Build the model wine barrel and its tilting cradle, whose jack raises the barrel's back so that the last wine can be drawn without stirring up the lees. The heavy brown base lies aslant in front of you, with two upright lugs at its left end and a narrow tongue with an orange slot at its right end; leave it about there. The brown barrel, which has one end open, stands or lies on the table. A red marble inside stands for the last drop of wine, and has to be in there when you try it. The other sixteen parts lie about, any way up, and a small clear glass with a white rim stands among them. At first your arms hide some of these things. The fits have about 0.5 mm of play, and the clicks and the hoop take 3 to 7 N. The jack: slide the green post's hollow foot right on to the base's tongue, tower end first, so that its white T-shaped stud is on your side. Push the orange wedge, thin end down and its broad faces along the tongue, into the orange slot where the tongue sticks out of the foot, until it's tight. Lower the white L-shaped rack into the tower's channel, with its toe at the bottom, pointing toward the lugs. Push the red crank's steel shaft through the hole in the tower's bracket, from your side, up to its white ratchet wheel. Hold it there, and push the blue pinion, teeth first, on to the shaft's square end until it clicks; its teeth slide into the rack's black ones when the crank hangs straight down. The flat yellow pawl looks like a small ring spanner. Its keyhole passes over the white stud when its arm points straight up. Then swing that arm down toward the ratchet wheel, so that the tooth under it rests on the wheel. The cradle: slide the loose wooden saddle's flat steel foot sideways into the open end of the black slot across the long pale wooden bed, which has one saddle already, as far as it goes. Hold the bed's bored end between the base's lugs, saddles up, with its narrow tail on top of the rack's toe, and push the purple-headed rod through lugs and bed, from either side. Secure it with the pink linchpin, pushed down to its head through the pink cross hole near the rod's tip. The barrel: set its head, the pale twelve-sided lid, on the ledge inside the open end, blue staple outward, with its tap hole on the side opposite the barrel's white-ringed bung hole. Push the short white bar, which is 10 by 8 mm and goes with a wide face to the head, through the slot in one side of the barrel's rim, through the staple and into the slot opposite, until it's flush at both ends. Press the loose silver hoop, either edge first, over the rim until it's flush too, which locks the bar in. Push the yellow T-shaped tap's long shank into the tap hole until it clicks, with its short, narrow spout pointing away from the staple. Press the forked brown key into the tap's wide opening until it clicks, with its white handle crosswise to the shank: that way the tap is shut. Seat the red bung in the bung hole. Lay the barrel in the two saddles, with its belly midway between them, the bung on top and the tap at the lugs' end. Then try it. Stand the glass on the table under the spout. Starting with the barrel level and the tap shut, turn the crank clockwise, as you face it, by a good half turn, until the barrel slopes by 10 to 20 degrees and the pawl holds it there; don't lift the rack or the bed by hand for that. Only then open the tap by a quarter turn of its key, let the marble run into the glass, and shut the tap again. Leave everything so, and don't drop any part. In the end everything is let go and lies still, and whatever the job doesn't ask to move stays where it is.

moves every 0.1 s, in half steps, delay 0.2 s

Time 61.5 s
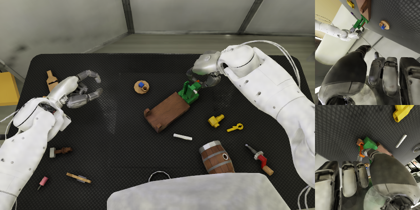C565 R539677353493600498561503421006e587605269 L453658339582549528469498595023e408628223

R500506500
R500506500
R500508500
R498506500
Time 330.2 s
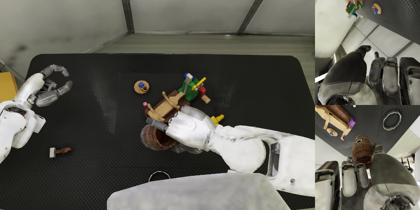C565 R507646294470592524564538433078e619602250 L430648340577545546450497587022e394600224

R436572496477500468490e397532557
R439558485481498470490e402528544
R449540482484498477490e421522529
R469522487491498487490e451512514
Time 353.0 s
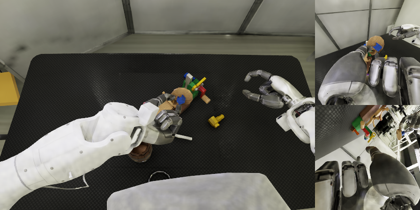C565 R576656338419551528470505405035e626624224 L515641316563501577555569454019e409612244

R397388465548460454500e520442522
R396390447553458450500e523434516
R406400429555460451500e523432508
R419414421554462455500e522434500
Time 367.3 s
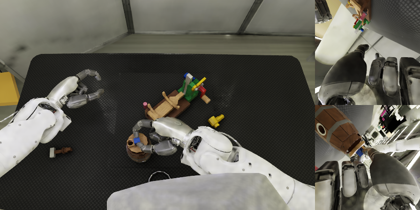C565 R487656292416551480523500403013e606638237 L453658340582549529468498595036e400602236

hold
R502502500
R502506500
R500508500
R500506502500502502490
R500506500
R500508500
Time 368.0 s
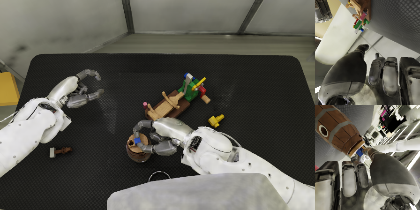C565 R487657292416550481522500403013e606638237 L453658340582549529468498595036e400602236

R500508500
hold
R500504500
R500506500
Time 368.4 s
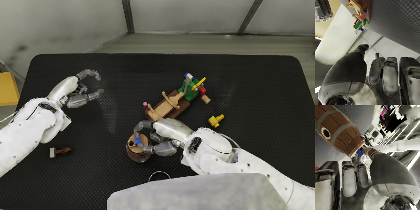C565 R487659292415550481522500402013e605638236 L453658340582549529468498595036e400602236

R500508500
R500506500
R498506500
R498506500
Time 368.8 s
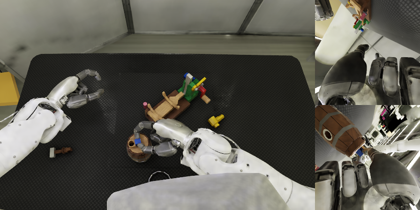C565 R487660292415550481522500402013e605638236 L453658340582549529468498595036e400602236

R500506500
R500506500
R500506500
R500508498
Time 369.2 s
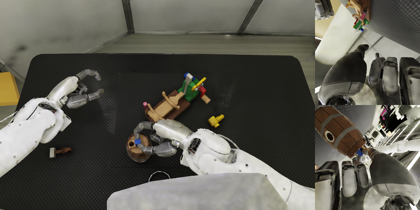C565 R487661292415550481522500402013e605639236 L453658340582549529468498595036e400602236

R500508498
R500506500
hold
hold
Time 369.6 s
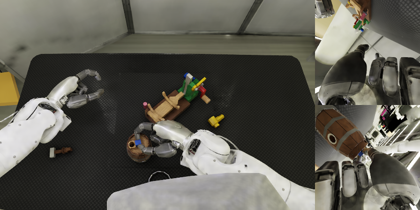C565 R487663292415550481522500402013e605639235 L453658340582549529468498595036e400602236

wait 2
R500500500500500500514
R500500502500500500507
R502500502500500500513
R502500500500500500508
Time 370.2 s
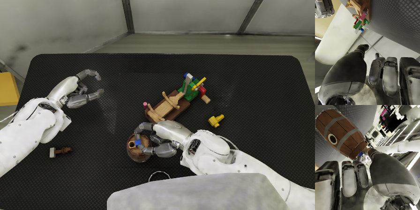C565 R487663292415550481522500402016e605639235 L453658340582549529468498595036e400602236

R504502500500500500505
R504502502
R512496503
R518492504
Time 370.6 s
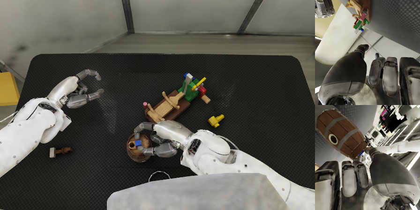C565 R488663292415550481522500402024e605639235 L453658340582549529468498595036e400602236

R522490506500500500507
R524488506500500500507
R526488506
R518490504
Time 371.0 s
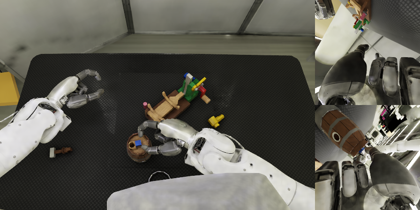C565 R491661293415550481522500402028e608637235 L453658340582549529468498595036e400602236

R508448501
R502406500
R502438502
R502486502
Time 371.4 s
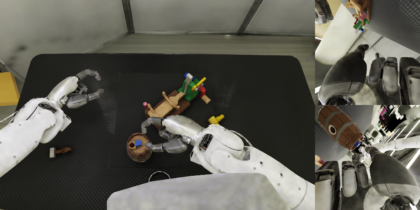C565 R494653293415550481522500402030e610635235 L453658340582549529468498595036e400602236

hold
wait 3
R516506520500504500500e504498496
R562518570500516500500e513498487
R628532624498530500500e524494474
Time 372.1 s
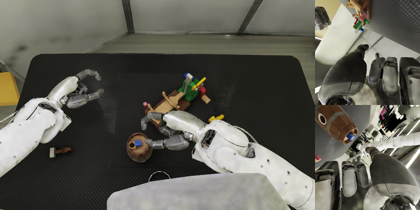C565 R495648294415550482521500402030e612633235 L453658340582549529468498595036e400602236

R691542651498540500500e533490465
R740540650500546500500e538486459
R762532625502548500500e538484459
R755520591502544500500e533482463
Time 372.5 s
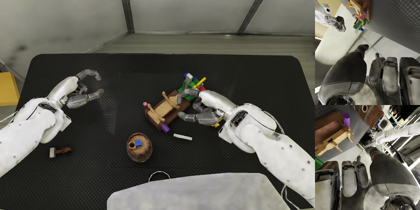C565 R520654317413550498502500400030e616632231 L453658340582549529468498595036e400602236

R712508555502534498500e525484470
R630500525502520498500e516490481
R549500508502508500500e507496493
R508500501
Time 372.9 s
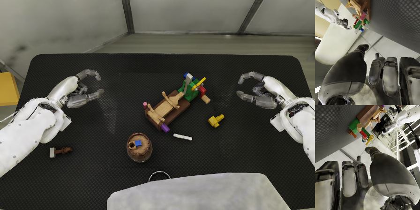C565 R572658338417549526471501404030e623629223 L453658340582549529468498595036e400602236

hold
hold
hold
L510500499498504500500e502502502
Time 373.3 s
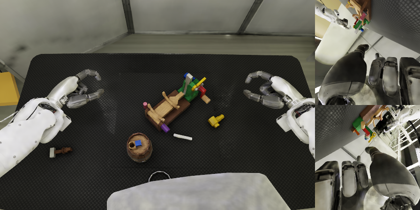C565 R578658338418549529468502405030e624628223 L453658340582549529468498595036e400602236

L539502493492510499500e505504507
L576504485486518501500e511510513
L607504473480524504500e515514517
L626504461477530508500e520516522
L633502449477536514500e524520526
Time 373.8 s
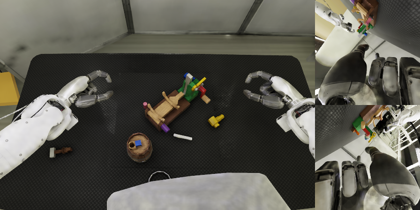C565 R578658339418549529468502405030e624628223 L464659337584552516478506597036e401603238

L630498441480538522500e528522527
L616492436486538527500e528522527
L598488436491536531500e530522525
L577486443497532536500e530522523
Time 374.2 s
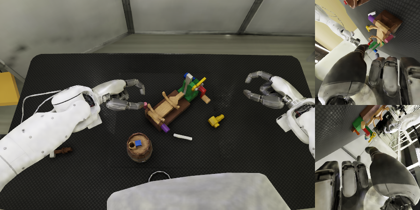C565 R578658339418549529468502405030e624628223 L488659328578561489499519598036e405607242

L556484453503528534500e528520521
L537482463507522531500e525518516
L524482476508516527500e521516514
L513486485508510521500e517512512
